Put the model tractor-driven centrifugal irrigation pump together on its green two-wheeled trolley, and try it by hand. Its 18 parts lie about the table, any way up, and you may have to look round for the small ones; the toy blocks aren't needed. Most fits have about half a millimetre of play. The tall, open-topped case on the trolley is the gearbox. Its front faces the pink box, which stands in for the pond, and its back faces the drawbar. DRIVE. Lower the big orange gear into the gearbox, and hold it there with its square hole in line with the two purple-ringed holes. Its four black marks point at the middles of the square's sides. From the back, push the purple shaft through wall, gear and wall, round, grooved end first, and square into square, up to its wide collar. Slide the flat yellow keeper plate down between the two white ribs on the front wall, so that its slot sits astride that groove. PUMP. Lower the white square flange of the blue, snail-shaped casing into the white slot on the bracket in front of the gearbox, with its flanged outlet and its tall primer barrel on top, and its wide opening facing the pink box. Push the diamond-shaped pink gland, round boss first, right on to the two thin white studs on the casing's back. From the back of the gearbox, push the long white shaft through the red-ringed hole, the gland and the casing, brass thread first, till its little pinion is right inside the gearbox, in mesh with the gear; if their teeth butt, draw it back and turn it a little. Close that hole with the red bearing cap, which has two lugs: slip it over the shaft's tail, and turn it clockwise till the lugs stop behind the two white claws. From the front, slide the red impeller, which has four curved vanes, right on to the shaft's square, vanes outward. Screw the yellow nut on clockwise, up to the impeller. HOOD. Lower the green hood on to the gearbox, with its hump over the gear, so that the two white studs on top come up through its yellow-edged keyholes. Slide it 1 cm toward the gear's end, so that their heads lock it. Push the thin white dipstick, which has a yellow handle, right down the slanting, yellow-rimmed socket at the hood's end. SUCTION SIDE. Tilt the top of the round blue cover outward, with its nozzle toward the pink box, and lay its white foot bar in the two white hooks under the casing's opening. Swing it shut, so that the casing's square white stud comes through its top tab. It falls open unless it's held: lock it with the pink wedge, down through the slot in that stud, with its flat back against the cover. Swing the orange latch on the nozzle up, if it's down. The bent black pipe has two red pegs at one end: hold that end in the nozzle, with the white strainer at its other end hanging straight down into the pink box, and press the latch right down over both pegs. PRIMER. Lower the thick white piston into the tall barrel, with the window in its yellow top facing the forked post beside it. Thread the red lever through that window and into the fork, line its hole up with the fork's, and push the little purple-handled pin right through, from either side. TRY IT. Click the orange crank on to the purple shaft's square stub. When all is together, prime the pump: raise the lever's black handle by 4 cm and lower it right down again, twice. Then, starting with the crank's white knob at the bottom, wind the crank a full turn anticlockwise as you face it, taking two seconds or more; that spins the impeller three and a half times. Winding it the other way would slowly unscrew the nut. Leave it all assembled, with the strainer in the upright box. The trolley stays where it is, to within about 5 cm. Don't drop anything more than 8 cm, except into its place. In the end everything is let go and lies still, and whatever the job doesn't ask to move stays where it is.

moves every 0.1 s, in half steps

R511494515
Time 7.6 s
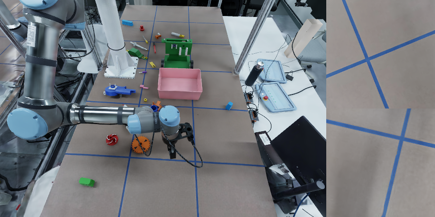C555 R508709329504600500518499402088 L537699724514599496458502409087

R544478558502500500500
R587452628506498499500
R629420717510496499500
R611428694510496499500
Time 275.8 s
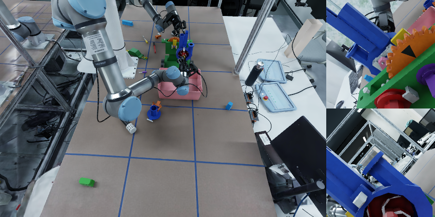C555 R534700501507499600564577496020 L535696563534534412435576504045

R497504506
R498502504
hold
hold
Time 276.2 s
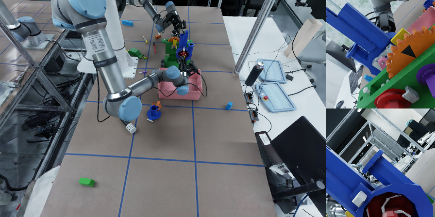C555 R534700502507499600564577496020 L535696563534534412435576504045

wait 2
R500500502
hold
R500500504
R501500506
R501500506
R501500506
R501500506
hold
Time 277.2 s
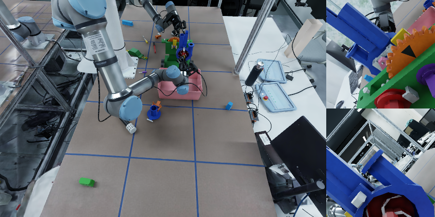C555 R534700503507500600564577496020 L535696563534534412435576504045

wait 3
R500500502503500534490
R500500502507500568490
R498500502507500598490
R498500504510500620490
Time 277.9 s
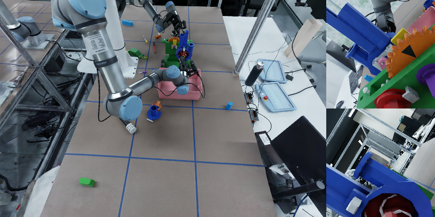C555 R534701503507499600545589497020 L535696563534534412435576504045

R498500504510498630490
R498500504511498636490
R498500504511498638490
R498500504509498640490
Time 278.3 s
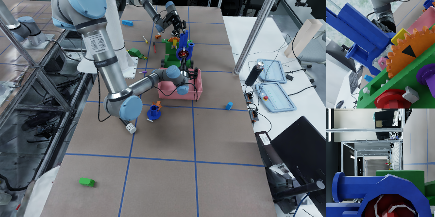C555 R534701503507499600491600501020 L535696563534534412435576504045

R498500504509498640490
R498500504509498640490
R498500504509498640490
R498498504509498640490
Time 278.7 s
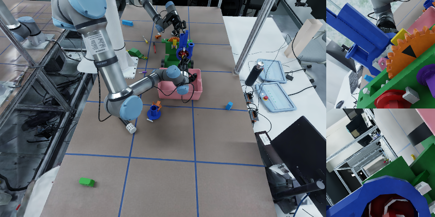C555 R534701503507499600437578505020 L535696563534534412435576504045

R498498504509498640490
R498498504509498640490
R498498504509498640490
R498498502509500640490
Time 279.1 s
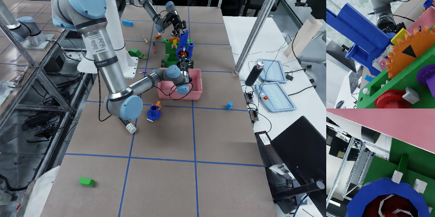C555 R534701503507500600405530507020 L535696563534534412435576504045

R498498502511500640490
R498498502511500640490
R496498502511500640490
R496498502511498640490
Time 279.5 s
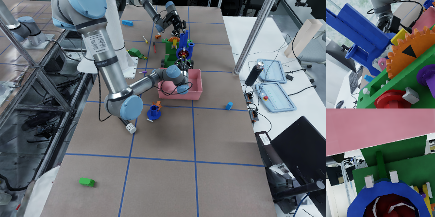C555 R534701503507499600404472507020 L535696563534534412435576504045

R496498502509498640490
R496498502509498640490
R496498502509498640490
R498498502509498640490
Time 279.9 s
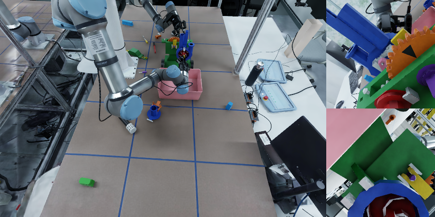C555 R534701504507499600436423504020 L535696563534534412435576504045

R498498502509498640490
R498498502509498640490
R498498502509498640490
R498498502509498640490
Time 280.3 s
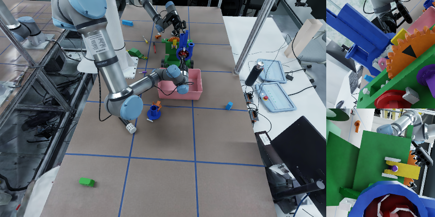C555 R534701504507499600490401500020 L535696563534534412435576504045

R498498502509500640490
R498498502509500640490
R498498502509500640490
R498498502509500640490
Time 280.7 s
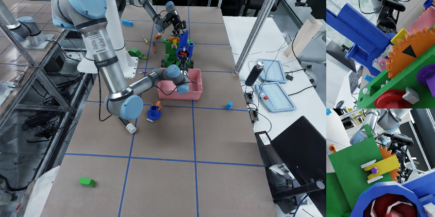C555 R534701504507500600546411496020 L535696563534534412435576504045

R498498502511498640490
R498498502511498640490
R498498502511498640490
R500498502511498640490
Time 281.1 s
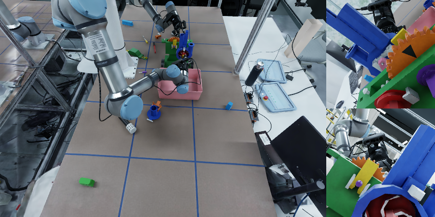C555 R534700504507499600588452494020 L535696563534534412435576504045

R500498502509498640490
R500498502509498640490
R500498502509498640490
R500500502509500640490
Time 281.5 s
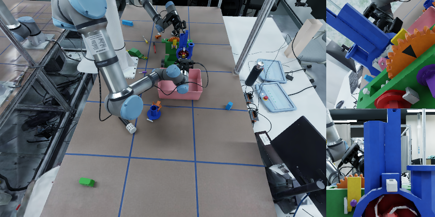C555 R534700505507499600599509493020 L535696563534534412435576504045

R500500500508500608490
R500500500505500574490
R500498500504500542490
R500498500502500520490
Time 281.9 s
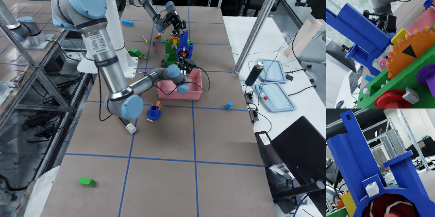C555 R534700505507499600590544494020 L535696563534534412435576504045

R498498500501500510490
hold
hold
hold
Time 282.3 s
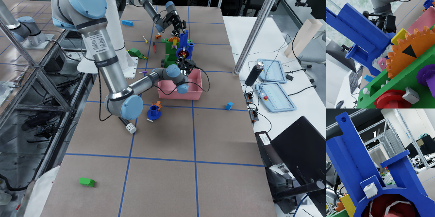C555 R534700505507499600588548494020 L535696563534534412435576504045

hold
hold
hold
R500500500502500526490
R500500500503498554490
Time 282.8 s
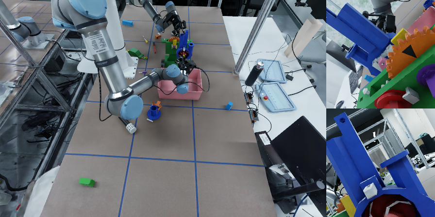C555 R534700505507499600587549494020 L535696563534534412435576504045

R500500500506498580490
R500500500507498596490
R500500500508498606490
R500500500509498610490
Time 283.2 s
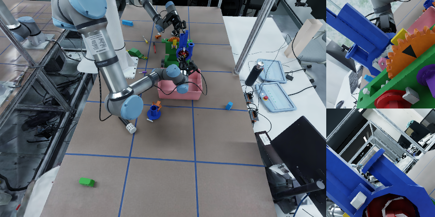C555 R534700505507499600561579496020 L535696563534534412435576504045

R500500500507498612490
R500500502507498612490
R500500502507498612490
R500500502507498612490
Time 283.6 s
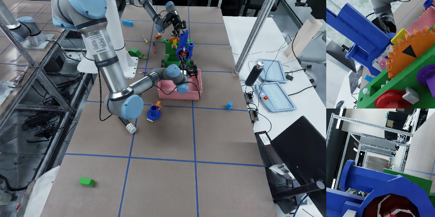C555 R534700505507499600517598500020 L535696563534534412435576504045

R500500500506500584490
R500500500504500558490
R500500500503500532490
R500500500501500514490
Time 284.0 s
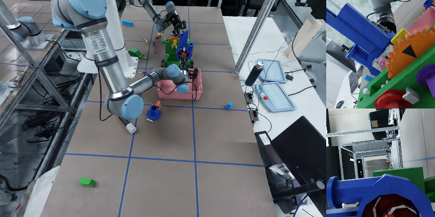C555 R534701505507499600488599502020 L535696563534534412435576504045

hold
hold
hold
hold
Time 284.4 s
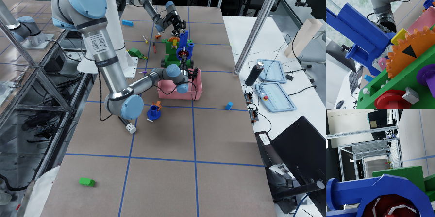C555 R534700505507499600486599502020 L535696563534534412435576504045

R500500500500500498515
R500500500500500498515
R500500500500500500515
R500500500500500500515
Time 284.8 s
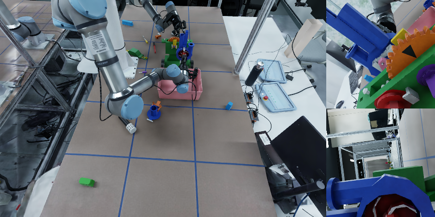C555 R534700505507499600487599502028 L535696563534534412435576504045

R500500500500500500513
hold
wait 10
R500500500496500460500
R500500500494500420500
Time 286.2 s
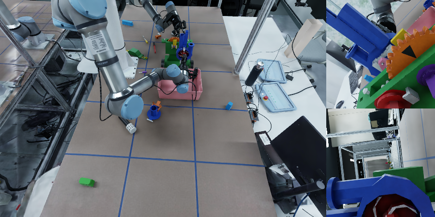C555 R534700505507499600491600502035 L535696563534534412435576504045

R500500500491500382500
R500500500490500358500
R500498500489502346500
R502498500489502340500
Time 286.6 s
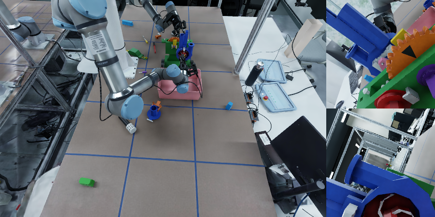C555 R534701505507499600544590498035 L535696563534534412435576504045

R502498500490502336500
R502498500490502334500
R500498500488500334500
R500500498488502334500
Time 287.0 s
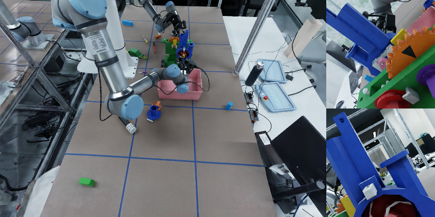C555 R534700505507499600591541494035 L535696563534534412435576504045

R500500498488502334500
R500500498488502334500
R500500498492500374500
R500500498494500414500
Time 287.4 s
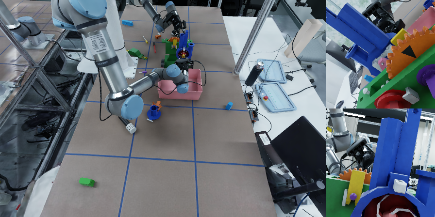C555 R534700505507499600598483493035 L535696563534534412435576504045

R500500500497500452500
R502500498498500476500
R502500500499500488500
hold
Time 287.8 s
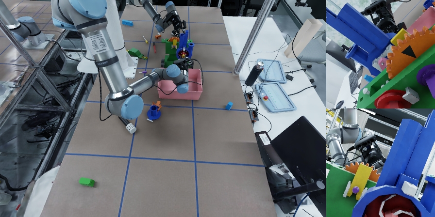C555 R534701505507499600593463493035 L535696563534534412435576504045

hold
R502498500500500500466
R502498500500500502466
R502498498500500502466
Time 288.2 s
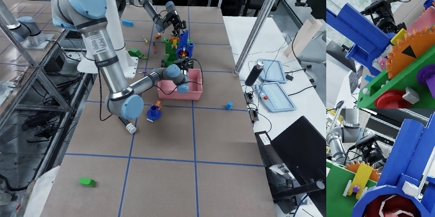C555 R534700505507499600592462494030 L535696563534534412435576504045

hold
R500500500500500502476
R500500500500500500480
R500500500500500500480
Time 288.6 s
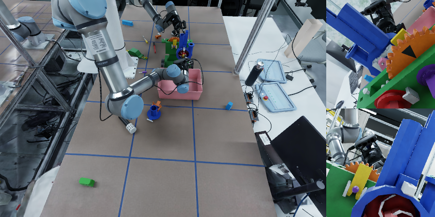C555 R534700505507499600592462494020 L535696563534534412435576504045

R500500500500500500480
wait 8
R500500500503500532490
R500502500504500564490
R500502502507500594490
R500502502509500614490
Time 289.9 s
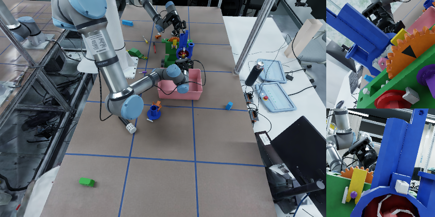C555 R534700505507499600597477493020 L535696563534534412435576504045

R498502502508500624490
R498502502508500630490
R498502502508500600490
R498502502505500570490
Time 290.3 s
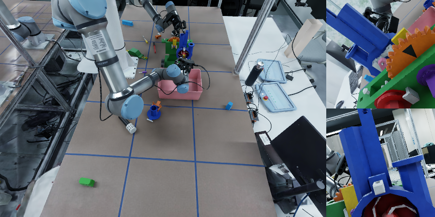C555 R534700505507499600595532494020 L535696563534534412435576504045

R498502502504500540490
R498502502502500520490
R498502502501500510490
hold
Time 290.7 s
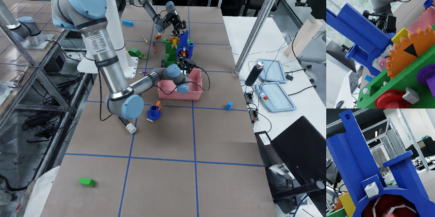C555 R534700505507499600590544494020 L535696563534534412435576504045

hold
hold
hold
hold
hold
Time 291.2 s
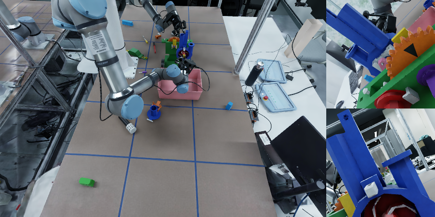C555 R534701506507499600589545494020 L535696563534534412435576504045

R498500500500500498525
R498500500500500498525
R498500500500500500525
R498500500500500500525
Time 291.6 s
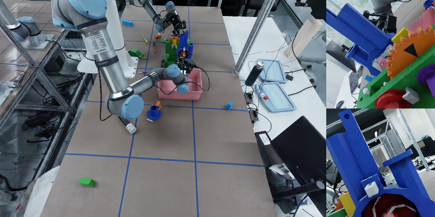C555 R534701506507499600590544494031 L535696563534534412435576504045

R499494488500500500522
R500486478500500500507
R499480468
R501476464
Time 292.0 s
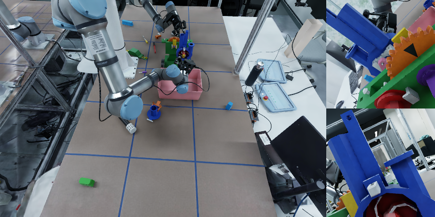C555 R533700504507499600590544494045 L535696563534534412435576504045

R501478470
R502484478
R501490486
R501492492
